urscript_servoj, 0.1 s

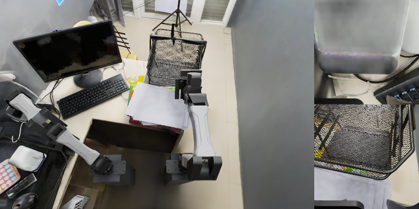R joints -1 72 72 -42 -1 -1, 334 -213 217, 73 0 -68, 0 -100 0, 74. L joints 54 138 126 -79 1 -27, 268 542 50, 0 -1 -100, 99 -16 0, 74. Camera -121 -48 984, 46 -2 -89, -2 -100 1
servoj([-0.0132, 1.2626, 1.2525, -0.7380, -0.0088, -0.0089]) # right
rq_move(0) # right
servoj([0.9434, 2.4065, 2.2046, -1.3801, 0.0116, -0.4684]) # left
rq_move(0) # left

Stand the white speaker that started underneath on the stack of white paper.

servoj([0.9674, 2.4730, 2.2444, -1.3695, 0.0164, -0.4539]) # left
rq_move(1) # left
